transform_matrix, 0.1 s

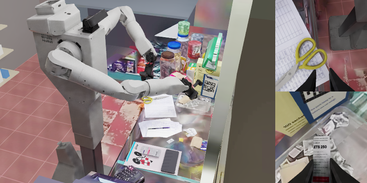R 665 381 52, 31 57 -76, 78 -61 -14, 24. L 318 299 104, -3 -50 -87, -100 7 -1, 19. Base. Head 0 59. Camera 933 -1383 1284, -31 77 -56, 93 37 0
right matrix: 0.546 0.778 0.311 0.665 0.546 -0.612 0.572 0.381 0.636 -0.142 -0.759 0.052; gripper: 0.024
left matrix: -0.064 -0.997 -0.031 0.318 -0.865 0.071 -0.496 0.299 0.497 -0.006 -0.868 0.104; gripper: 0.019
base: 0.000 0.000 0.000
head: 0.000 1.033

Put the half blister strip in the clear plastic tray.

right matrix: 0.550 0.772 0.319 0.670 0.546 -0.622 0.562 0.375 0.632 -0.135 -0.763 0.042; gripper: 0.020
left matrix: -0.063 -0.998 -0.030 0.318 -0.866 0.069 -0.495 0.299 0.496 -0.006 -0.869 0.104; gripper: 0.020
